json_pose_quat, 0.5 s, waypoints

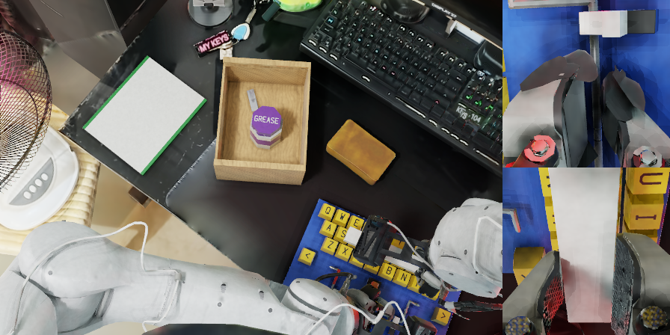R 332 -248 95, 0 0 -100, 97 -26 0, 24. L 257 -191 32, 18 -54 -82, -91 23 -35, 3. Camera 186 4 1079, 25 4 -97, 17 -98 0
{"right": {"position": [0.332, -0.248, 0.095], "rotation": [0.000, 0.793, 0.609, 0.000], "gripper": 0.024}, "left": {"position": [0.257, -0.191, 0.032], "rotation": [0.086, 0.552, -0.779, 0.283], "gripper": 0.003}}

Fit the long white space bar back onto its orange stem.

{"right": {"position": [0.329, -0.247, 0.097], "rotation": [0.000, 0.793, 0.610, 0.000], "gripper": 0.012}, "left": {"position": [0.254, -0.188, 0.030], "rotation": [0.000, 0.505, -0.776, 0.378], "gripper": 0.000}}
